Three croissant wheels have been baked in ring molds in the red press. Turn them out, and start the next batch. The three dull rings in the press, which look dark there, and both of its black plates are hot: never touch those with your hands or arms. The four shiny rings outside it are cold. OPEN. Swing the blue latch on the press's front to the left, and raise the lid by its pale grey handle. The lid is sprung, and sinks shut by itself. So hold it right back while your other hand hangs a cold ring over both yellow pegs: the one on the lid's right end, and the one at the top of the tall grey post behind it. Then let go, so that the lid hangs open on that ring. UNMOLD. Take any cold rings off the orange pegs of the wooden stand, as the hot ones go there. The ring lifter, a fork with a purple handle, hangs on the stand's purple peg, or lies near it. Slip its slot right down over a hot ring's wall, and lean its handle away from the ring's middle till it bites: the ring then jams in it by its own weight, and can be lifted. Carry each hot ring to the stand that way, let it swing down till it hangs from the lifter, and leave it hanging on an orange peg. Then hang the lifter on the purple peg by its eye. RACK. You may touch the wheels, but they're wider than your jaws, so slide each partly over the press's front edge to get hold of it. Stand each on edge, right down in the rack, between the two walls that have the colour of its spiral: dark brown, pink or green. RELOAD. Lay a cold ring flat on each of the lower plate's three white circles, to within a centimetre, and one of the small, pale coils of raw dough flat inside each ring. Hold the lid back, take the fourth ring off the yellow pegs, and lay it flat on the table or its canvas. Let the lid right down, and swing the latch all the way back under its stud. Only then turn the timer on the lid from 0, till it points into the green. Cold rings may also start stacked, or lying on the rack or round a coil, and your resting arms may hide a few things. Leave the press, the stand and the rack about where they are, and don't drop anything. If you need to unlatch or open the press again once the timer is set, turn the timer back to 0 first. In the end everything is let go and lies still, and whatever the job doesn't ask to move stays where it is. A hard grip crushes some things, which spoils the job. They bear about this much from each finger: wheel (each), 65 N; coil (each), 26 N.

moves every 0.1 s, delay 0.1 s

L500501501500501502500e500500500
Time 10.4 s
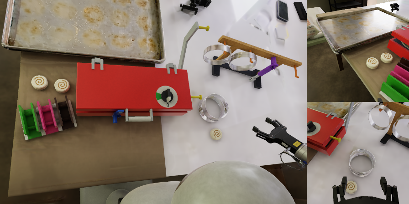C565 R652656298461560569587500550070e667658187 L413684300534558574591498459069e434662188

L501502502501502507500e500499499
L503503505504505513500e501498497
L506503508505508519500e501497495
L510502510507510523500e501495494
L517498512509514526500e501494493
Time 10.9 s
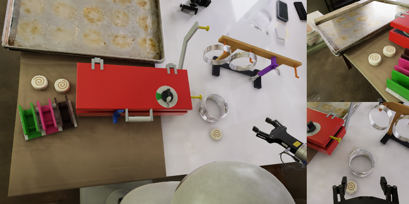C565 R652656298461560569587500550070e667658187 L415684305524561576580531449069e435661186

L525496512511517528500e501494493
L536491514513520528500e502493492
L548490511514524527500e501492492
L560488507516527525500e502492492
L570489500516529522500e502492491
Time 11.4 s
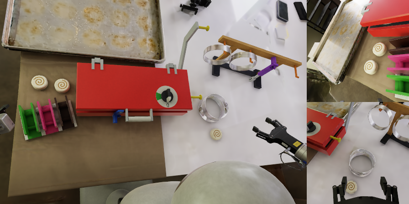C565 R652656298461560569587500550070e667658187 L438678312528552581528576441069e435657182

L577491492515531519500e502491492
L580494483514531516500e501491493
L579497475512530513500e501491493
L574499469509529510500e501492495
L564500467507526507500e501493496
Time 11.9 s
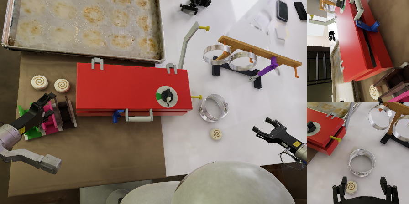C565 R652656298461560569587500550070e667658187 L475675304555546570480588458069e436654179

L551501469506521505500e501494496
L538502474504516503500e501495497
L522501484502509501500e500497498
L508501494500503501500e500499499
L502501498
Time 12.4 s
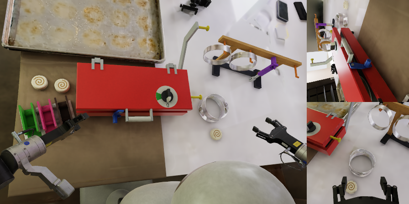C565 R652656298461560569587500550070e667658187 L492676294568545558467589470069e437651178

hold
hold
hold
L503501502501501499500e498500503
L510507509502502498500e494500511
L518516515503503498500e489498522
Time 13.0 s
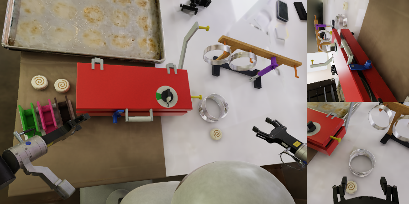C565 R652656298461560569587500550070e667658187 L494677295569543558467590472069e435651181

L526523517504505498500e485496530
L532528514505508499500e484493536
L535531507506510500500e486491539
L534532499507511501500e488488537
L529530492507511502500e491487533
